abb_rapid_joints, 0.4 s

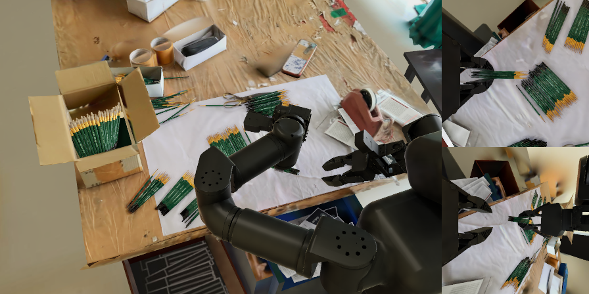R joints -24 -38 35 -141 -65 73 -15, 352 12 69, 40 65 -65, 85 -52 0, 38. L joints -84 44 -90 -116 171 -34 87, 427 131 71, 0 0 -100, 78 -62 0, 20. Camera -194 543 1149, 56 -19 -81, -33 -94 0
T_ROB_R: MoveAbsJ [-24.2,-38.5,34.7,-140.5,-64.5,72.7,-14.7], vmax, fine, tool0;
T_ROB_R: g_MoveTo 38.2;
T_ROB_L: MoveAbsJ [-84.0,43.9,-90.3,-116.3,171.3,-33.9,86.8], vmax, fine, tool0;
T_ROB_L: g_MoveTo 19.8;

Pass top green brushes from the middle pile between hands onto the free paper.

T_ROB_R: MoveAbsJ [-30.4,-34.7,40.8,-135.6,-66.5,73.1,-17.7], vmax, fine, tool0;
T_ROB_L: MoveAbsJ [-82.5,39.6,-91.0,-123.6,169.4,-54.2,87.6], vmax, fine, tool0;
T_ROB_L: g_MoveTo 17.3;
